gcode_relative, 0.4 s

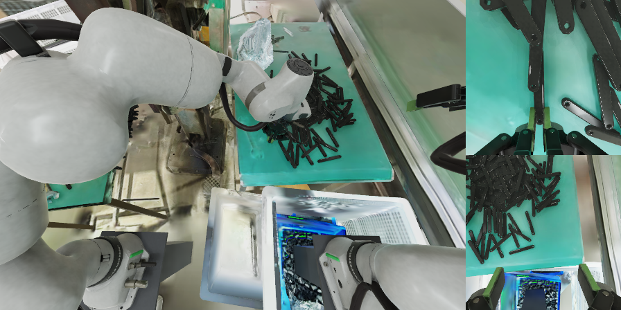R 346 -447 375, 45 -3 -89, 0 -100 3, 91. L 439 -150 65, 0 0 -100, -57 -82 -1, 12. Camera 67 6 690, 43 0 -90, 1 -100 0

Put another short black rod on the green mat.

T1 G91 G1 X0.0 Y0.0 Z0.0 A0.0 B0.0 C0.0 S90.7
T2 G91 G1 X-23.7 Y16.1 Z1.3 A0.0 B0.0 C0.0 S0.0
